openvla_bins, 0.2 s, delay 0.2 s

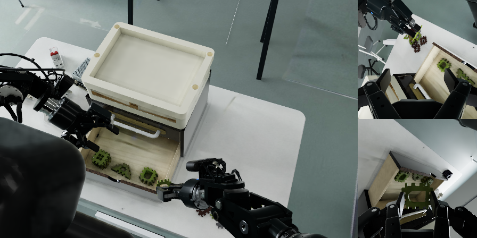R -37 200 951, -61 7 79, -79 4 -61, 47. L -191 61 901, 71 54 44, -70 55 45, 87. Camera 1115, 0 -50 -86

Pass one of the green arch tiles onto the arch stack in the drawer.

113 101 97 140 98 143 104 134 120 102 103 140 109 255
